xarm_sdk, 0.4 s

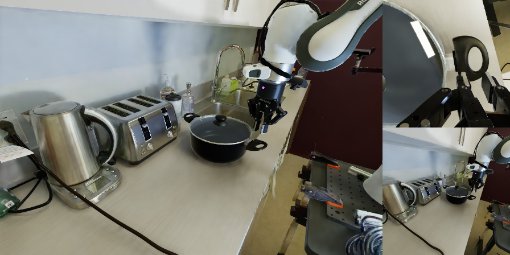R 384 41 167, 3 1 -100, -92 39 -3, 22. Camera 293 627 450, 46 -76 -46, -84 -53 3
arm.set_servo_cartesian([384.1, 41.2, 167.0, -178.4, 1.2, -112.9])
arm.set_gripper_position(209)

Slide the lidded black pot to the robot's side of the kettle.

arm.set_servo_cartesian([367.0, 47.1, 150.0, -179.3, 0.6, -106.8])
